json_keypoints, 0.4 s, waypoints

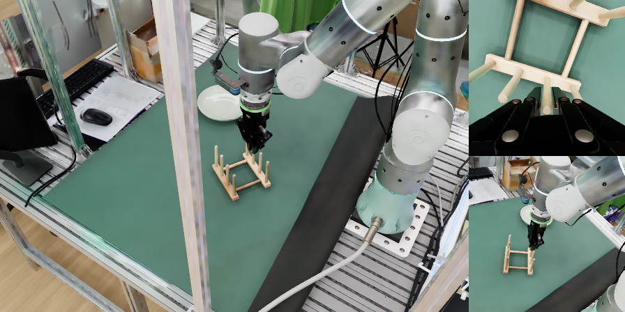R 427 55 93, -1 0 -100, 98 -21 -1, 10. Camera -54 900 1121, 37 -57 -74, -83 -55 1
{"arm": {"points": [428.3, 54.9, 213.1, 411.9, 58.2, 93.3, 441.2, 51.8, 92.9]}}

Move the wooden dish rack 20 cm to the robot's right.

{"arm": {"points": [455.2, -2.9, 229.5, 444.7, -4.2, 109.5, 464.4, 0.0, 109.4]}}
